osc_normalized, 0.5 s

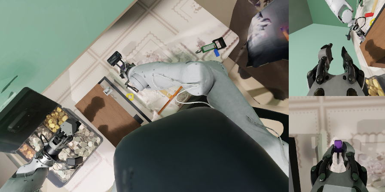R 521 25 19, 52 28 -80, 47 -88 0, 23. L 288 271 259, 50 -86 8, -5 -13 -99, 27. Camera 190 20 1054, 15 -5 -99, -32 -95 0

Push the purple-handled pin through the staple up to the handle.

[0.000, 0.000, 0.000, 0.000, 0.000, 0.000, 1.00, 0.000, 0.040, 0.046, 0.064, -0.130, -0.062, 0.57]
